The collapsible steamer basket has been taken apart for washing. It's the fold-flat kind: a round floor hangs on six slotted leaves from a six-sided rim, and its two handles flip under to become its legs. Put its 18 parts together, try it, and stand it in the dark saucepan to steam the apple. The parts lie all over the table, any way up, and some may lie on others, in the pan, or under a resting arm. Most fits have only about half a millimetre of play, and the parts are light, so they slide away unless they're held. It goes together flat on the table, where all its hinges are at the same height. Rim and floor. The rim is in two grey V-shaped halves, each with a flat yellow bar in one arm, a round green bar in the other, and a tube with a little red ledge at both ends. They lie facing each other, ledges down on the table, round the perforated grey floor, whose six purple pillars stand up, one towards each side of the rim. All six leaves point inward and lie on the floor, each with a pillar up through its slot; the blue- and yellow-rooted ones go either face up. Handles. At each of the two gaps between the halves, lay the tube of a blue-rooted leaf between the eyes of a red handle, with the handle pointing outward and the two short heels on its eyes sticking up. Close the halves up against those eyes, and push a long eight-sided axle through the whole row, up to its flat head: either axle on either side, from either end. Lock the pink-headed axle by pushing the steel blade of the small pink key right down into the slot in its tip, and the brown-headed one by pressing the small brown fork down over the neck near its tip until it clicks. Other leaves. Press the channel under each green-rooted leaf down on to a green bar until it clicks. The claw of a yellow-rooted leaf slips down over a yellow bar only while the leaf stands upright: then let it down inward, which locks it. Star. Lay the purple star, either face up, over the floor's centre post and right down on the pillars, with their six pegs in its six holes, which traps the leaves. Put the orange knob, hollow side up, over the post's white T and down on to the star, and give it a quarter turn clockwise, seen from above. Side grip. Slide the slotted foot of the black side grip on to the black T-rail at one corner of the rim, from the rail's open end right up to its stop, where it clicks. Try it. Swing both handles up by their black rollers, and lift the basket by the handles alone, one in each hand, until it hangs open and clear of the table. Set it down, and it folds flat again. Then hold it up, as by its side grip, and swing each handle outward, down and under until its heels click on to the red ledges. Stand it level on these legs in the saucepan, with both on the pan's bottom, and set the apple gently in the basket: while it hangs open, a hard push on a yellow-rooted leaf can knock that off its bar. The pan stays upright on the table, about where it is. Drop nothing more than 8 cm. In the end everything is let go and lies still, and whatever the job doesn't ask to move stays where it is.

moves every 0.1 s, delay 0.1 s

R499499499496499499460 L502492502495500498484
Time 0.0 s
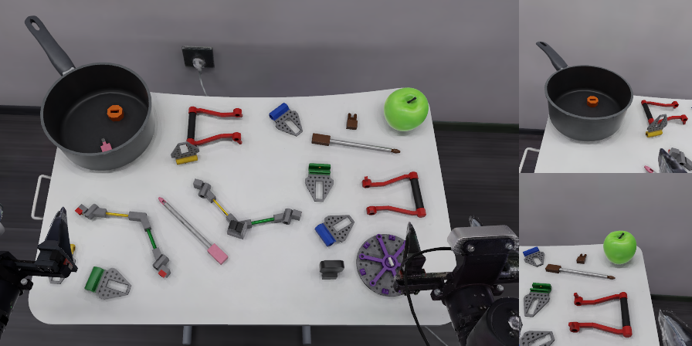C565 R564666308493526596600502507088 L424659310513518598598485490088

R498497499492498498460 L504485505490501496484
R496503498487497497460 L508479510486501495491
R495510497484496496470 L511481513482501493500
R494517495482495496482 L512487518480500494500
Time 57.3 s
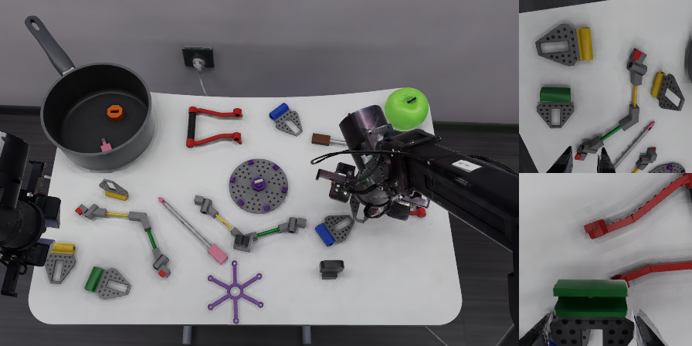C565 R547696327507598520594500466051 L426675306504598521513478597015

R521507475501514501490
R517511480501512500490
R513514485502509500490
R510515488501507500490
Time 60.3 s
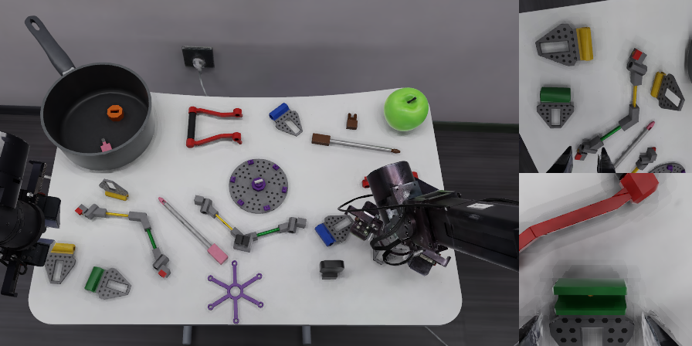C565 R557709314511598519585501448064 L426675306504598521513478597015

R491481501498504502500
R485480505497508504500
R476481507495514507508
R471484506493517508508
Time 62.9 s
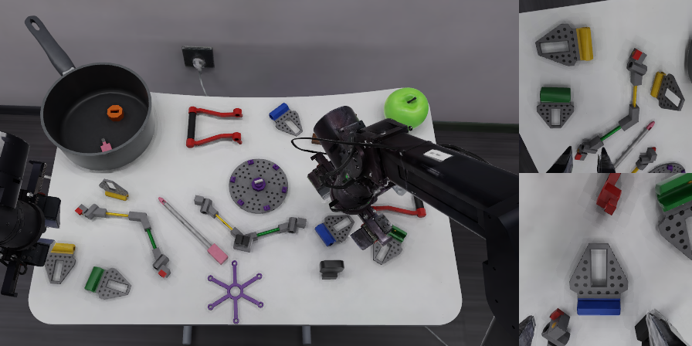C565 R535697321499600501555501417071 L426675306504598521513478597015

R500501498
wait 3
R500511499
R499519499
R499520500
R498513502
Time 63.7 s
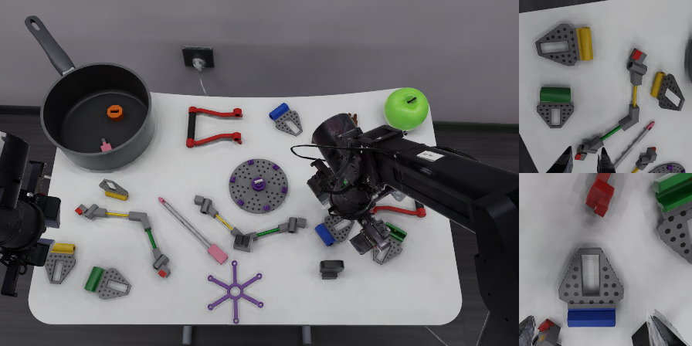C565 R535703320500600499555499417071 L426675306504598521513478597015

R498510502
R499510502
R499510501
R499508501
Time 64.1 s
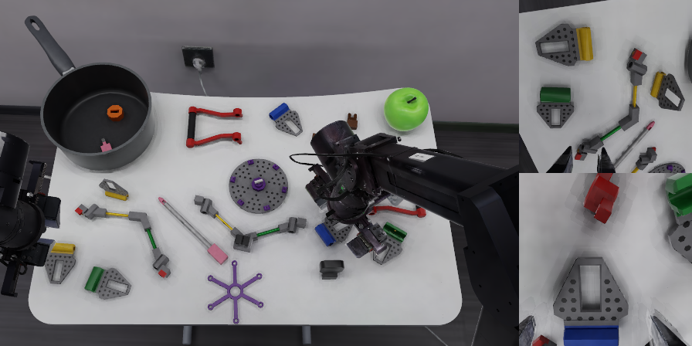C565 R535706320500600499555500417071 L426675306504598521513478597015

R499506501
R500506502
R500507501
R499506501
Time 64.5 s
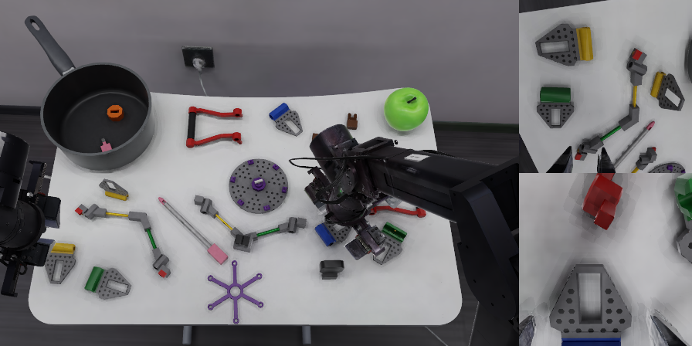C565 R535709320500600500555500417071 L426675306504598521513478597015

R499503501
hold
hold
hold
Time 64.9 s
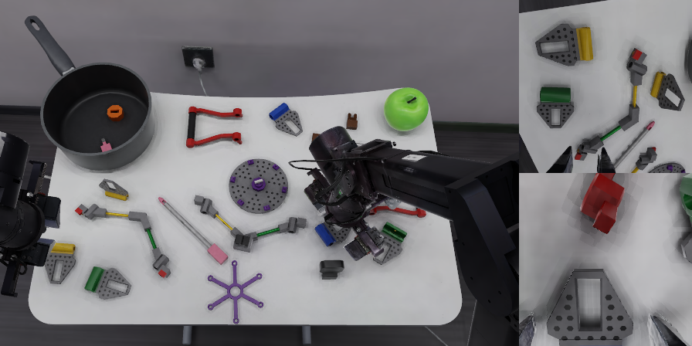C565 R535710320499600500555500417071 L426675306504598521513478597015

R500501500500500500460
R500501500500500500460
R500500500500500500460
R500500500500500500460
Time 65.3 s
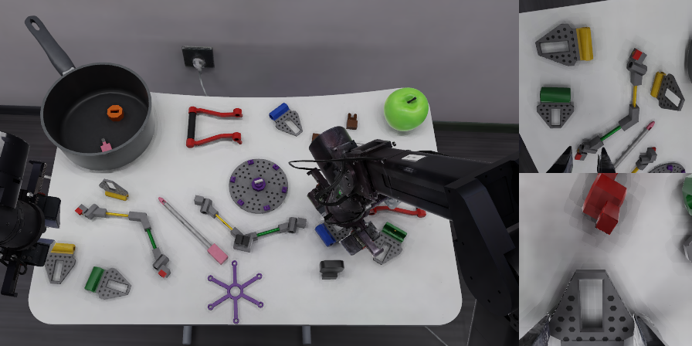C565 R534710321499600500555500417051 L426675306504598521513478597015

R500500500500500500460
R500500500500500500460
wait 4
R500493500
R500485500
R498479502500495500490
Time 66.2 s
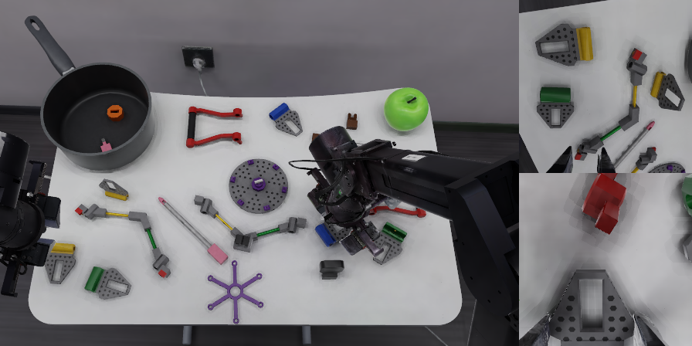C565 R535708320500600499555500417051 L426675306504598521513478597015

R497478505501490500490
R495482506501484500490
R495485506500479500490
R494488506500477500490
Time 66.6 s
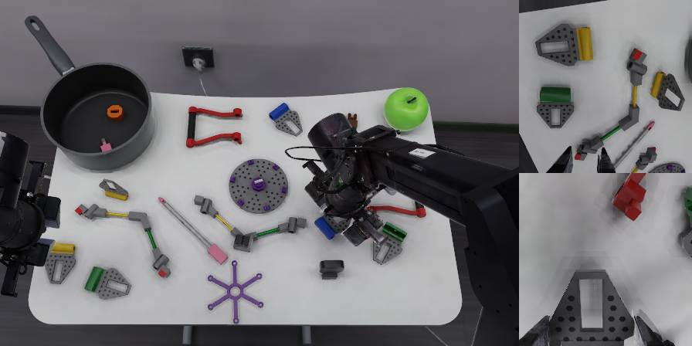C565 R533702323499600500568501427051 L426675306504598521513478597015

R494490506501477501490
R494492505501477501490
R494493505500476500490
R493494506500476500490
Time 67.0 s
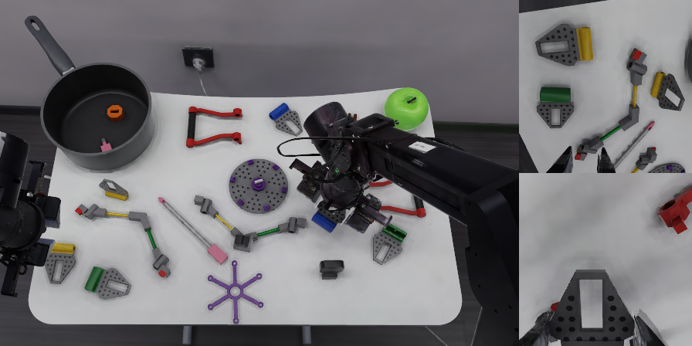C565 R530698325498600501586502448051 L426675306504598521513478597015

R493495505500476500490
R494495505501477501490
R494495506501477501490
R493495506501476501490
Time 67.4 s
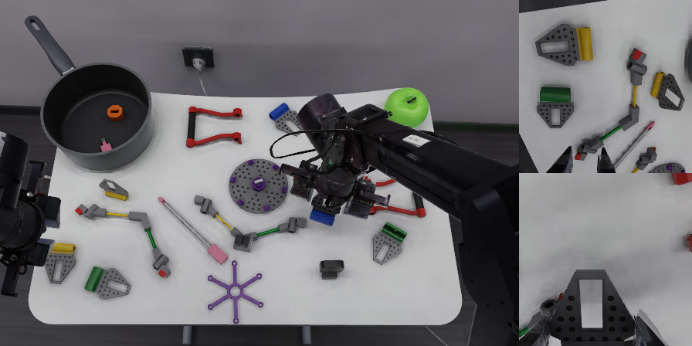C565 R528697327497600501597503474051 L426675306504598521513478597015

R493495506501476501490
R493496505501476500490
R493496506501476500490
R493497506501476501490
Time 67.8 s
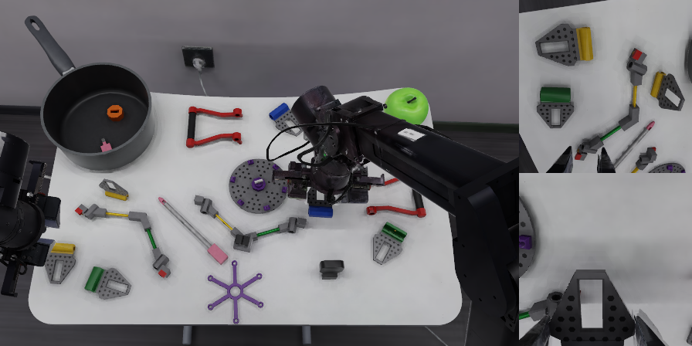C565 R526696329496600501600504503051 L426675306504598521513478597015

R493497506502477501490
R493497506502477501490
R493497506502477501490
R492497506501476501490
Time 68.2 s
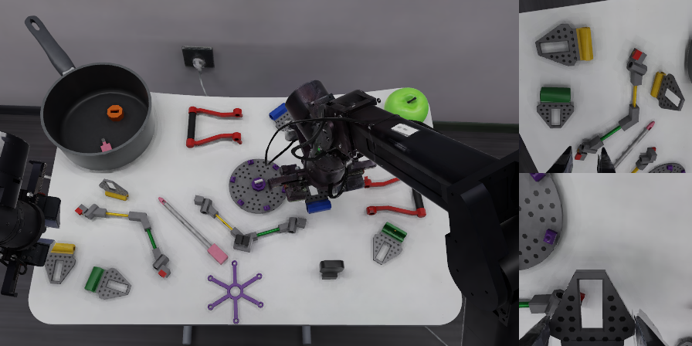C565 R524695331495600502595504531051 L426675306504598521513478597015

R492498505501476501490
R492498505502476501490
R492499505502477501490
R492499506502477501490
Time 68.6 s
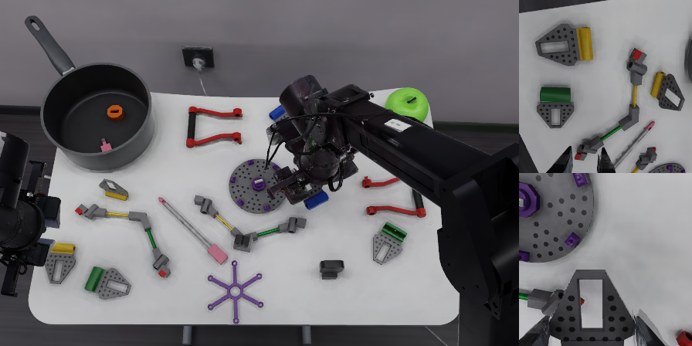C565 R521695333494600502583504556051 L426675306504598521513478597015

R492499505502476501490
R492499505502476501490
R491500505502476501490
R491501505501477501490
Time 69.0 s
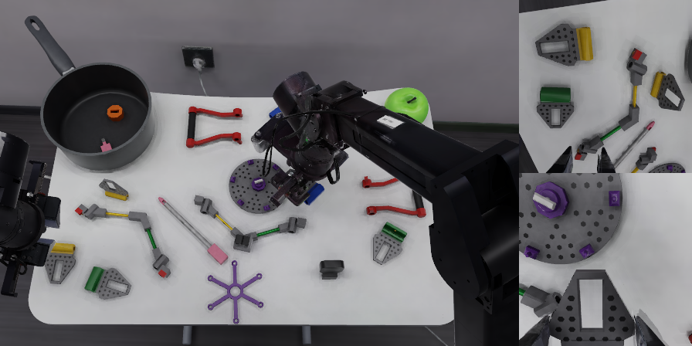C565 R519696335493600502563503577051 L426675306504598521513478597015

R491502505502477501490
R492503505502477501490
R491504506502476502490
R491508506502479502490
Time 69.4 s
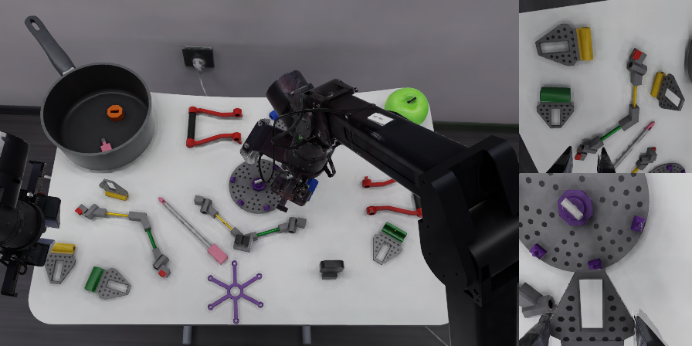C565 R517698337492600502539502592051 L426675306504598521513478597015

R493510505502483502490
R494509504502487502490
R494506503502489502490
R496506501501493501490
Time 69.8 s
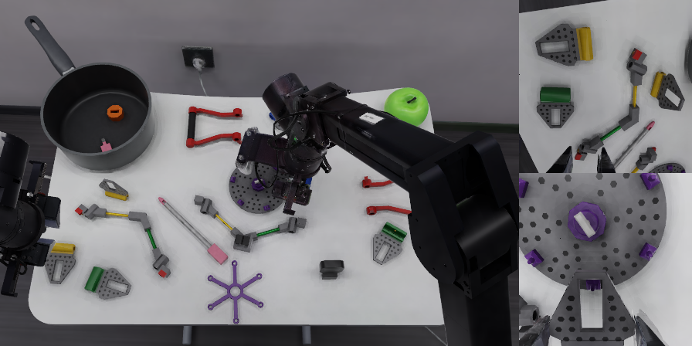C565 R515701338491600502523500597051 L426675306504598521513478597015

R497507500500497501490
R498507500
R498507501
R498504501
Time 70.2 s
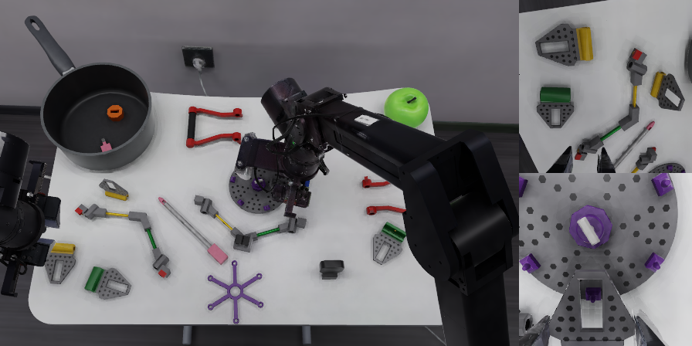C565 R515704338491600502521500598051 L426675306504598521513478597015

R498501501
R498500500
R498499500
R498499500
R498499500
R498499500
R498499501
R498499501
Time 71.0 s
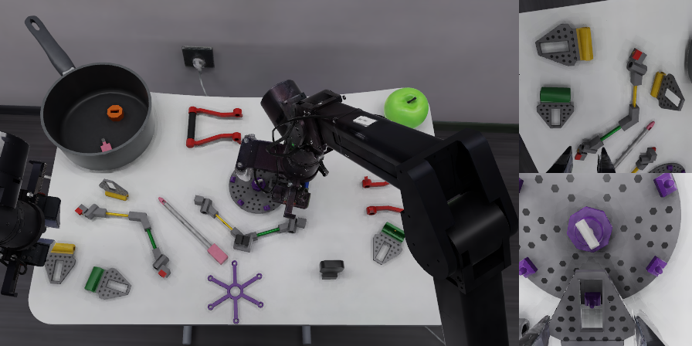C565 R515705338491600502520500598051 L426675306504598521513478597015

hold
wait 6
R500503500
R500506500
R500506500
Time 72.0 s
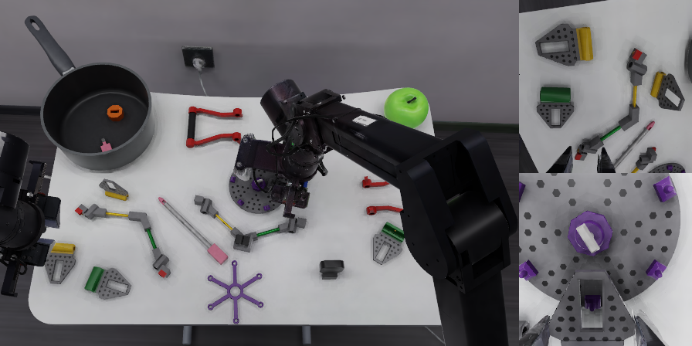C565 R514706338490599502520500598051 L426675306504598521513478597015

R500507499
R500508499
R500506500
R500504500
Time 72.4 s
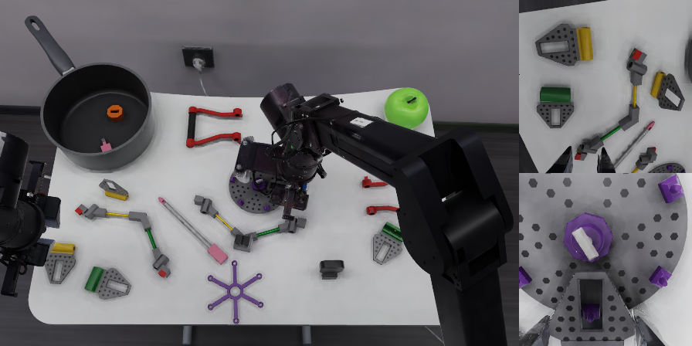C565 R514708338490600502520500598051 L426675306504598521513478597015

R500504499
R500503500
R501502499
hold
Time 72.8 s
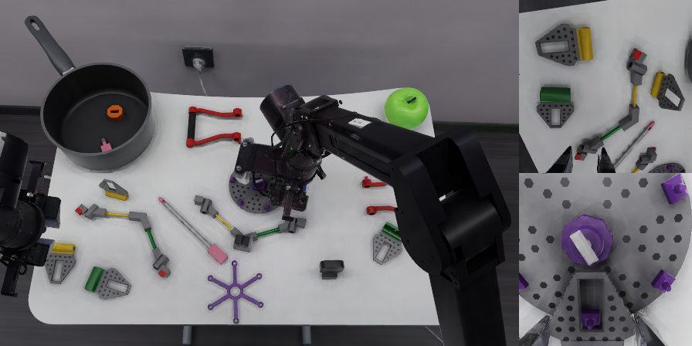C565 R514709338490599502520500598051 L426675306504598521513478597015

hold
hold
R500500500500500500514
R500500500500499500508
R500500500500499500506
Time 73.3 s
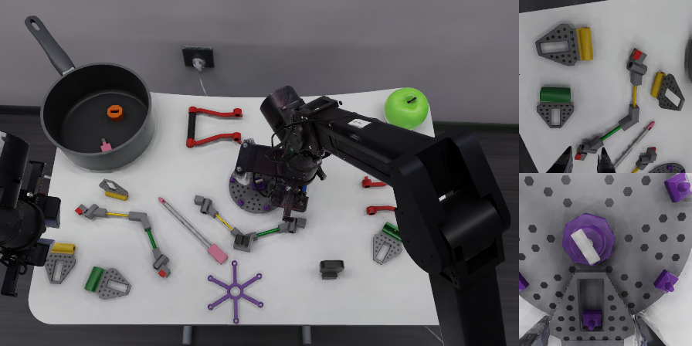C565 R514709338490600502520500598059 L426675306504598521513478597015

hold
hold
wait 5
R501491500
R502482500
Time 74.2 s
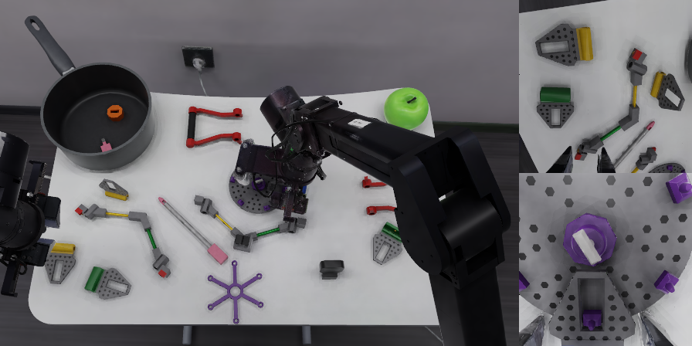C565 R514709338490600501519501598059 L426675306504598521513478597015

R501478507501505502500
R500479515503509504500
R500484524504514505513
R501486529505517506513
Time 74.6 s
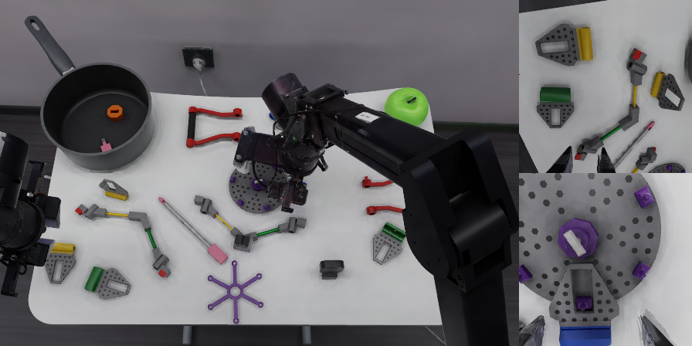C565 R514702342487599505527499596064 L426675306504598521513478597015

R501488532505519508508
R502492532505519508500
R503493533505519508500
R503493533505518508500
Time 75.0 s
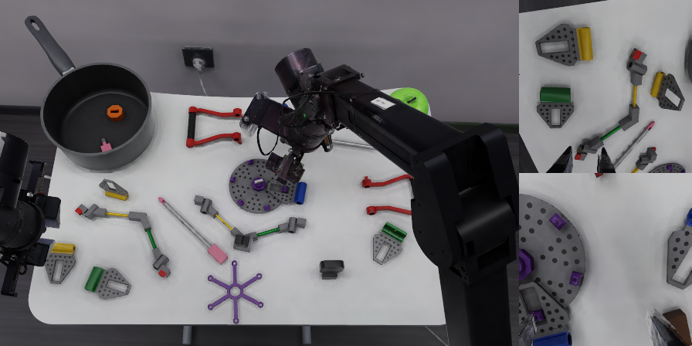C565 R514698354480597515548496588071 L426675306504598521513478597015

R502496521503512506500
R502496519503511506500
R502496520503511506500
R501495522504511506500
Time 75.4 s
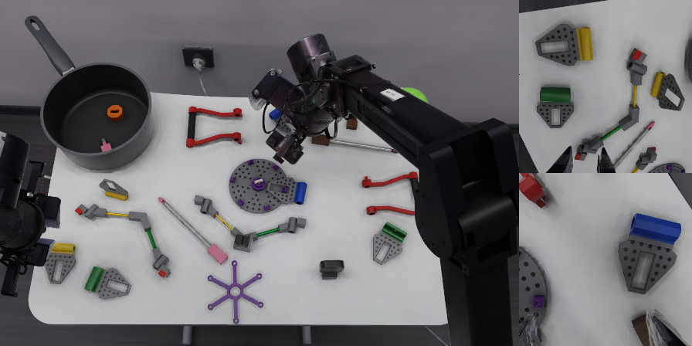C565 R515697362476595521561498580071 L426675306504598521513478597015

R502497515503508504500
R502499512502507503500
R501501512502506503500
R502501513502506504500
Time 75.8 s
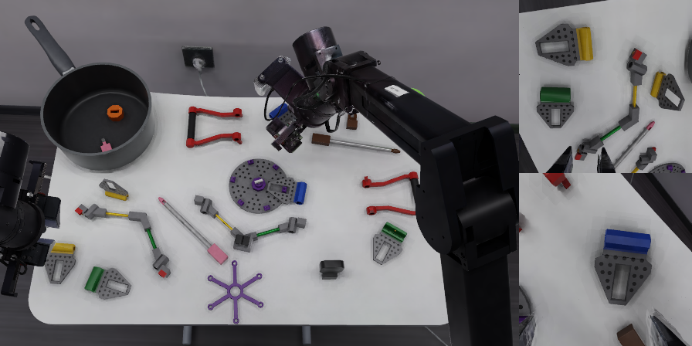C565 R516697366474593525567498574071 L426675306504598521513478597015

R502500512502506503500
R502499512502505503500
R501499511502505503500
R502500511503505503500
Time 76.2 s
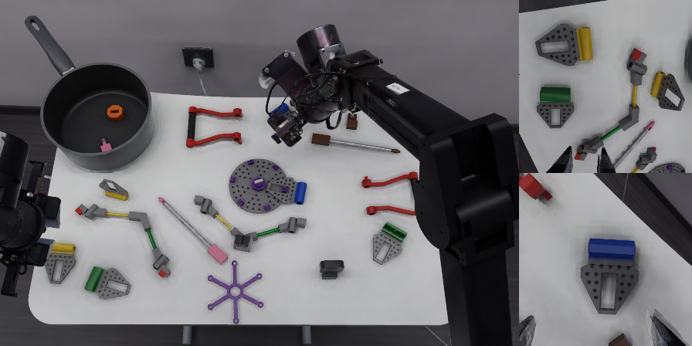C565 R517698369473592528571500570071 L426675306504598521513478597015

R501499509502504502500
R500499506502503502500
R500500503
R500499502
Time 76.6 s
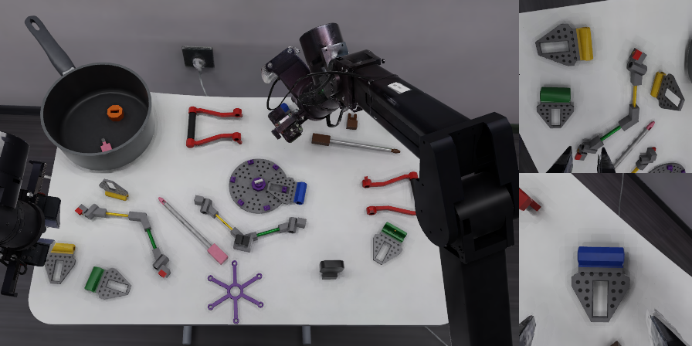C565 R517698371472591530573500568071 L426675306504598521513478597015

R500498502
R500498502
R500497503
R500497503
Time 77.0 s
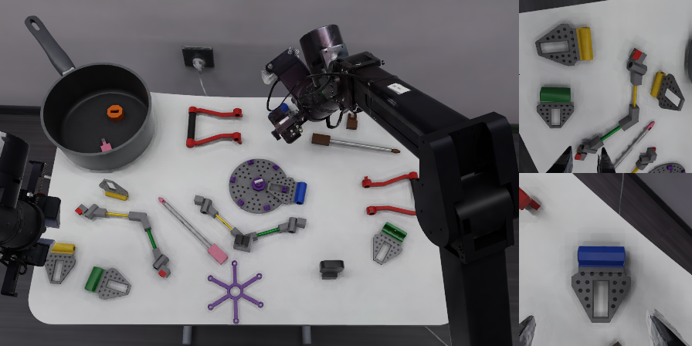C565 R517698371472591530574500568071 L426675306504598521513478597015

R500497502
R500497502
R501497502
R501497502
R500498502
R500497502
R500497502
R500497502
R500497502
R500497502
R500497502
R500498501
R500498501
R500498501
hold
R500498501
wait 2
R499507504
R497514507
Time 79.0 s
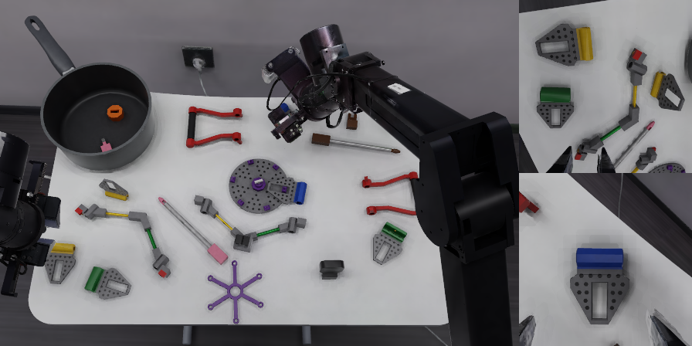C565 R517698372472591531574500567071 L426675306504598521513478597015

R496518508500501499500
R497519505
R498514504
R499511504
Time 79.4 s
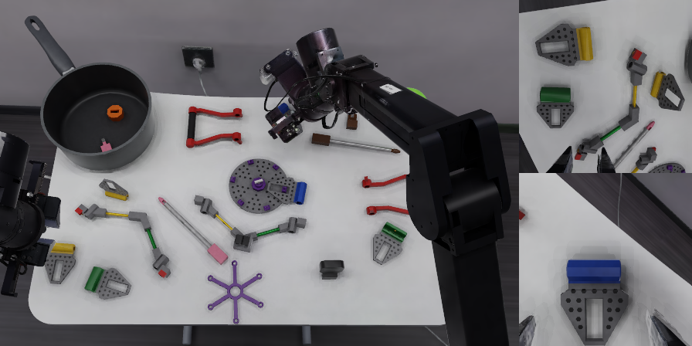C565 R516704374472591531575501567071 L426675306504598521513478597015

R499511504
R499511504
R499511503
R499511503
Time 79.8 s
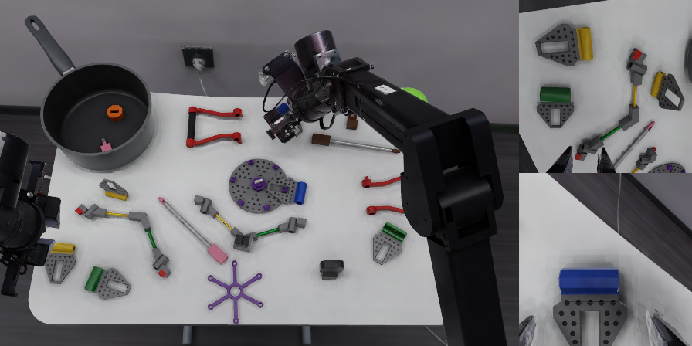C565 R515706375472591531575501566071 L426675306504598521513478597015

R499509502
R500506501
R501504501
R501504501
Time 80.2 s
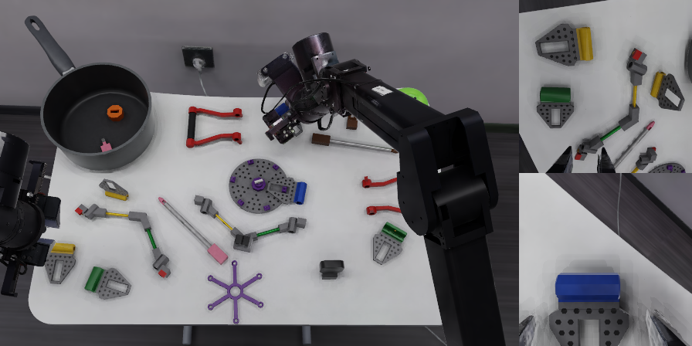C565 R515708376472591531575500566071 L426675306504598521513478597015

R501504500
R501504500
R501505500
R501505500
R501505500
R501505500
R501504500
R501504500
R501504500
R501505500
R501504500
R501503499
R501502500
R501502500
R501503500
R501503500
R501502500
R501503500
R501503500
R501502500
R501502500
R501503500
R501503500
R501504500
R501505500
R500506499
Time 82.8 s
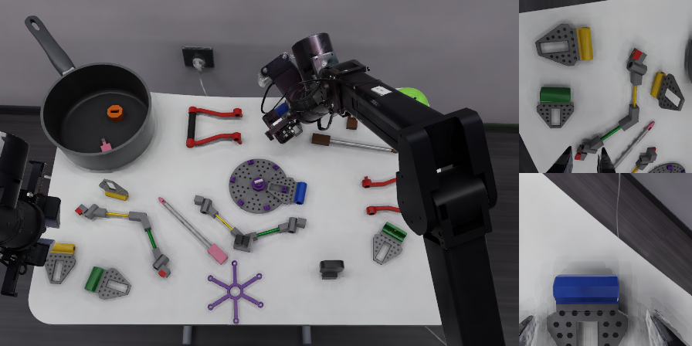C565 R515708376472591531575500566071 L426675306504598521513478597015

R501506499
R501506499
R501507499
R501508499
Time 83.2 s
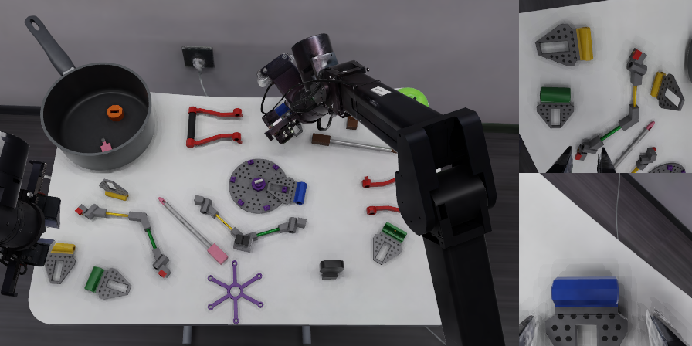C565 R515709376472591532575500566071 L426675306504598521513478597015

R501507498
R501506499
R501505499
R501505499
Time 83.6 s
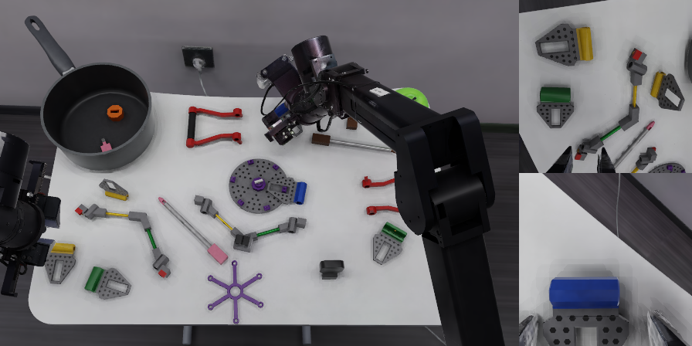C565 R515710376472591531575500566071 L426675306504598521513478597015

R501504499
R501505499
R501505498
R501504498
R501504499
R501504499
R501503499
R501503499
R501504499
R501504499
R501504499
R501504499
R501503499
R501503499
R501503499
R501503499
R501503499
R501503499
R500500500
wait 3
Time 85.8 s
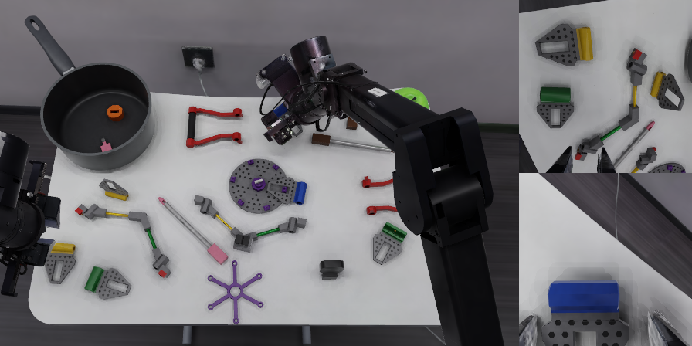C565 R514710377473591532575499566071 L426675306504598521513478597015

hold
hold
R501500499500500500460
R501500499500500501460
R501500500500500500460
